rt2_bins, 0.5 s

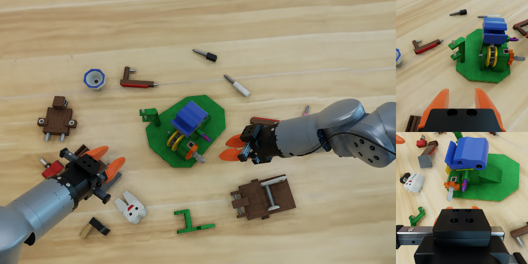R 309 -70 72, 10 69 -72, 77 -51 -38, 30. L 301 150 125, 59 -47 -65, -63 -77 -2, 31. Camera 138 1 756, 30 -2 -95, -8 -100 0

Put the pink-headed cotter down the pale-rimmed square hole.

0 133 109 130 97 96 157 171 127 139 134 126 132 132 165
